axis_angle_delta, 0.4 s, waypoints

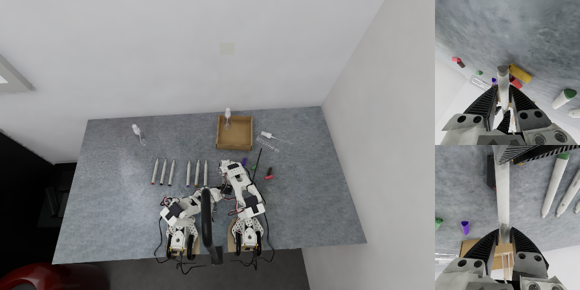R 214 -42 64, 41 12 -91, 13 97 19, 12. L 140 -26 34, 52 -54 -66, 29 84 -45, 11. Camera -135 -18 891, 48 0 -88, -4 -100 -2

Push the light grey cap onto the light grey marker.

right position: 0.1 -0.6 1.8; rotation: -0.37 0.91 0.20 8.3; gripper: 2.4
left position: 1.1 0.1 0.8; rotation: -0.48 -0.83 0.29 3.4; gripper: 0.0
